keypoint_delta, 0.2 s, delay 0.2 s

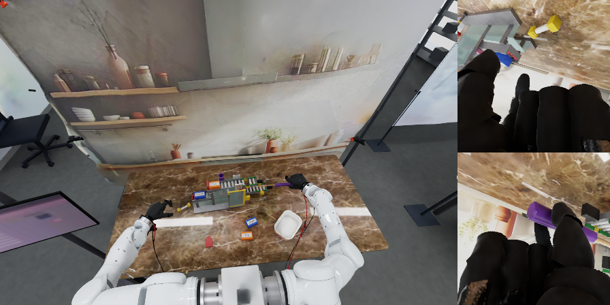R 356 1102 696, -55 82 17, 7 25 -97, 19, tips 12 -129 205, 18 -157 188, -24 -127 100, -12 -129 91, 9 -120 82. L -356 1093 523, 79 58 21, -26 0 97, 37, tips -30 120 204, -17 161 197, -28 125 101, -16 122 93, 2 118 86. Camera 1237, -2 75 66, 100 2 0

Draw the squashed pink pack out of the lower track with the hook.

R438497505500505477499495513t500500500i500500500 L500500500499500504501500496t500500500i500500500
